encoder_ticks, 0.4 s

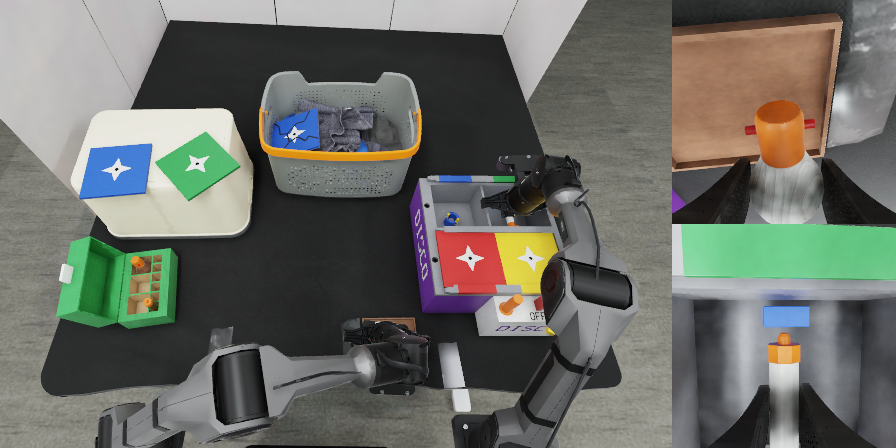R joints -13 122 -100 -3 58 -12, 471 -419 101, 24 -8 -97, 2 -100 9, 15. L joints -75 132 -99 30 62 92, 204 -114 50, 42 6 -90, 5 100 8, 37. Camera -4 -7 857, 50 -2 -87, 1 -100 2
1898,3432,905,2009,2704,1907,15,1200,3546,926,2385,2753,3096,37

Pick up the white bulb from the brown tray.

1903,3462,850,2003,2735,1912,0,1200,3546,926,2385,2753,3096,29
